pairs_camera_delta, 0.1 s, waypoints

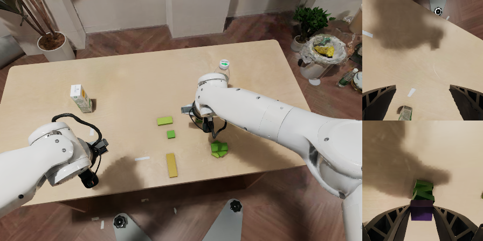R 70 -31 832, -4 15 99, -100 8 -5, 26. L -272 107 668, -20 20 96, -82 50 -28, 70. Camera 772, 1 -48 -88

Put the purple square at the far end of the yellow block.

R: position x=-5 y=+5 z=-11 rotation rx=+0.0 ry=-0.2 rz=+0.0 grip=-8 | L: position x=+0 y=+0 z=+0 rotation rx=+0.0 ry=+0.4 rz=+0.6 grip=+1
